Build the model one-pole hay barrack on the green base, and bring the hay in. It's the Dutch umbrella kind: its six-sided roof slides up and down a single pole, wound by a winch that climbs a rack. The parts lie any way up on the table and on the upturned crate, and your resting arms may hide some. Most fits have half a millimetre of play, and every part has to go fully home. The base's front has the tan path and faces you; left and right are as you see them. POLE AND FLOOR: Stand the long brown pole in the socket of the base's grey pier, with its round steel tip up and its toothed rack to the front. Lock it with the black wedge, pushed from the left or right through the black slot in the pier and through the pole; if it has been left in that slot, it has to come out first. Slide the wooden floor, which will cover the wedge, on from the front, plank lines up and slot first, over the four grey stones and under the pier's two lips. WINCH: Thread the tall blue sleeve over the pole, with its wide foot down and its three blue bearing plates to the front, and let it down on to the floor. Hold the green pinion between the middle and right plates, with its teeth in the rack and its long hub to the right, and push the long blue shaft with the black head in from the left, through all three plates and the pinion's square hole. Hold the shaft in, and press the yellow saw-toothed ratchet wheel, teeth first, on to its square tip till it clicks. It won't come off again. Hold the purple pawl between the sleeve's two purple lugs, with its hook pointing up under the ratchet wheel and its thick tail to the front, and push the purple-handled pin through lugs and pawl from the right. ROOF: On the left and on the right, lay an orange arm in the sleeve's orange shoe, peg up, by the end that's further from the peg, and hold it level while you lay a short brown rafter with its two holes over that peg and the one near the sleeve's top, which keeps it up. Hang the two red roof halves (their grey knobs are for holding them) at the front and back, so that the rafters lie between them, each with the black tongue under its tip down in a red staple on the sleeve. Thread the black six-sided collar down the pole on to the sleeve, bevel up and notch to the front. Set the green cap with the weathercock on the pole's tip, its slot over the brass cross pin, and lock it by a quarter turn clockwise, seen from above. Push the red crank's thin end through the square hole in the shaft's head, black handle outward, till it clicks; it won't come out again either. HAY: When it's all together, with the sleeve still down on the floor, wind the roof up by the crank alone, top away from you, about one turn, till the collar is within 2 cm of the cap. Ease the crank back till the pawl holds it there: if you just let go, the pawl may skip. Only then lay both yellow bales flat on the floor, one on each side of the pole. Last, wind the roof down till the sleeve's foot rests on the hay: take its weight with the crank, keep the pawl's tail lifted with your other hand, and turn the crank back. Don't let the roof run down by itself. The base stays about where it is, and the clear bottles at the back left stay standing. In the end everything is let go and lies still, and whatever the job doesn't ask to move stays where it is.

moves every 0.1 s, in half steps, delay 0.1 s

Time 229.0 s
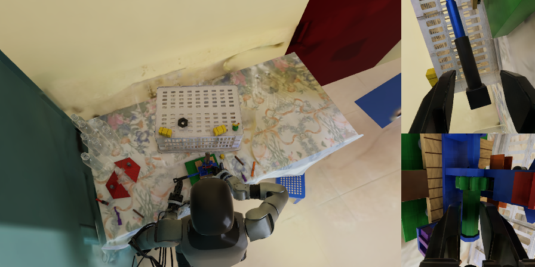C564 R514772334458571556480432571015e571723296 L476775321523509597478597496042e444737255

R497500497 L482496509501518475500e480482517
R497500497 L476488511503514471500e480482517
R497500497 L469482511502508473500e481482515
R497500497 L467480513503504476500e484484512
R497500497 L471482512505500485500e489490507
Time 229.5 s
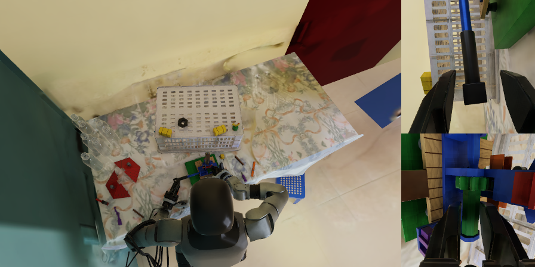C564 R514772334458571556480432571015e571723296 L474774322538504592497600497042e441734258

R497500497 L476486511504496493500e494494505
R497500497 L478490510504494499500
R497500497 L480490511506494502500
R497500497 L484490512506494502500
R497500497 L484492512505494504500
